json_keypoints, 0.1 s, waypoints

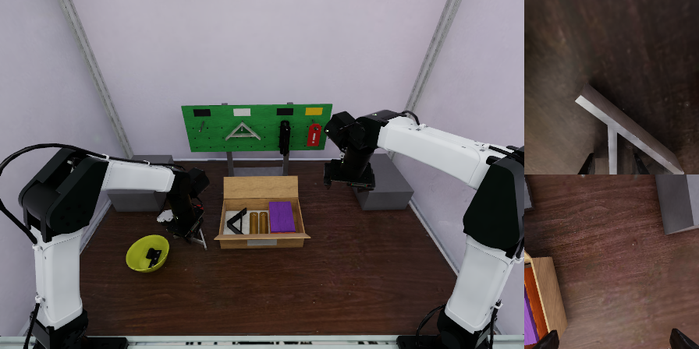R 362 -237 186, 30 -6 -95, -17 -98 1, 84. L 315 223 15, -1 -3 -100, 93 -38 0, 28. Camera -162 2 664, 77 0 -63, 0 -100 0
{"right": {"points": [325.9, -229.7, 300.2, 370.9, -186.0, 185.5, 353.0, -288.1, 186.4]}, "left": {"points": [316.5, 226.6, 135.3, 337.5, 214.0, 15.4, 292.7, 232.1, 15.3]}}

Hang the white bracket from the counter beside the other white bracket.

{"right": {"points": [326.8, -230.2, 301.0, 370.8, -186.1, 186.2, 353.4, -287.8, 186.9]}, "left": {"points": [316.2, 225.9, 136.0, 324.5, 219.5, 16.1, 306.0, 227.2, 16.1]}}
